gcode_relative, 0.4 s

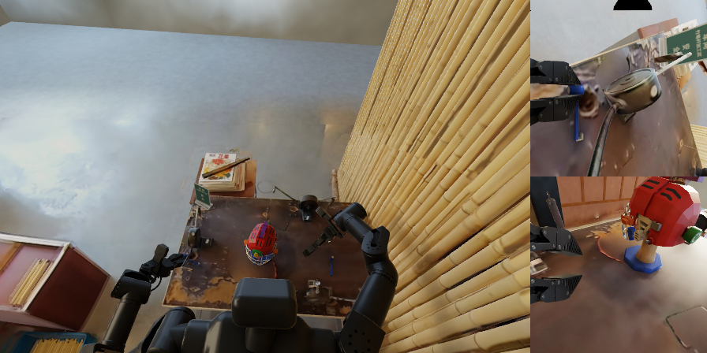R 443 -207 86, -39 65 -66, 51 -44 -74, 31. L 413 412 20, 62 -28 -74, -45 -89 -5, 17. Camera -99 -3 1261, 66 1 -75, 5 -100 2

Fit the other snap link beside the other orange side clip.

T1 G91 G1 X3.6 Y-28.7 Z-2.4 A-11.4 B-6.0 C9.9 S32.0
T2 G91 G1 X0.1 Y0.0 Z0.4 A0.0 B0.0 C0.0 S0.0
